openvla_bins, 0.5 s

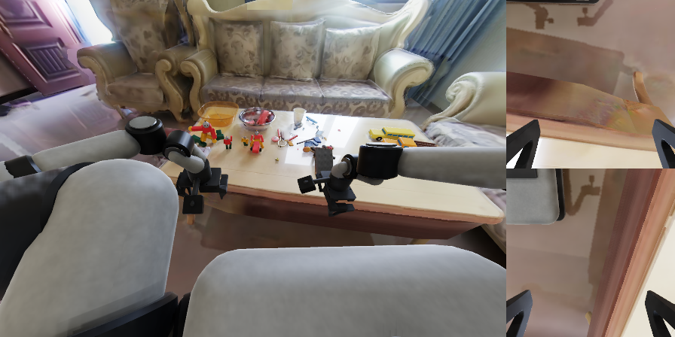R 239 106 517, 1 70 71, -2 -71 70, 89. L -143 84 488, -4 70 71, -100 0 -6, 89. Base. Camera 538, 0 -70 -72

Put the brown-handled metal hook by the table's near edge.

128 128 128 128 128 128 252 128 128 128 128 128 128 253 147 125 128
